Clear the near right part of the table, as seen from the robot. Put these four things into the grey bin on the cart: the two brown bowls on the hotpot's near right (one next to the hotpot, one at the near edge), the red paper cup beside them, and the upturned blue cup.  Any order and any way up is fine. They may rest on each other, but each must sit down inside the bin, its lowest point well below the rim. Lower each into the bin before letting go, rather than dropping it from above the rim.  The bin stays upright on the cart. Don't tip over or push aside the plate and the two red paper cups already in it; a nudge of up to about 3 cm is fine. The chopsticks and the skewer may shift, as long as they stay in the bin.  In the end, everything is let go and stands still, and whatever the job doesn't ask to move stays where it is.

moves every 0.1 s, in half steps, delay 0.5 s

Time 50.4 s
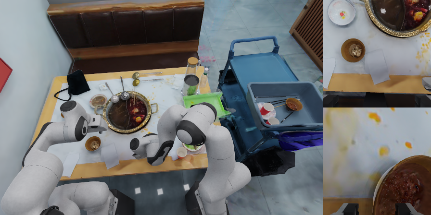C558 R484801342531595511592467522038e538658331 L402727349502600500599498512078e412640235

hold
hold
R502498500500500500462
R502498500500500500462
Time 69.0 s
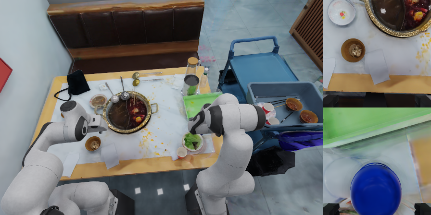C558 R571795390500600502599500487078e573648330 L402727349502600500599498512078e412640235

R499518510
R500518508
R500514504
R500506502
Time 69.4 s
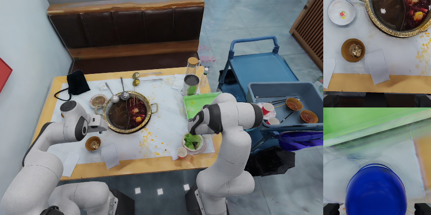C558 R571796391500600503599500487078e573651334 L402727349502600500599498512078e412640235

hold
R500496500
R500494500
R500494498
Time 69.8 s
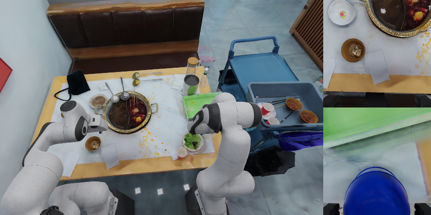C558 R571799392500600502599500488078e573652335 L402727349502600500599498512078e412640235

R500494498
R500494498
R500494498
R500494498
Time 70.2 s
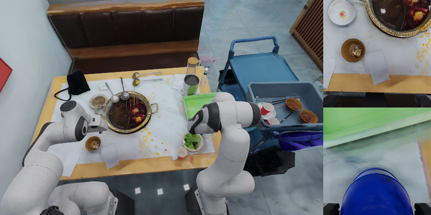C558 R571799393500600502599500489078e573652336 L402727349502600500599498512078e412640235

R500494498
R500494498
R500494498
R500494498
R500494498
R500494496
R500496496
R500498494
R500500494
R498500494
R498500494
R498500496
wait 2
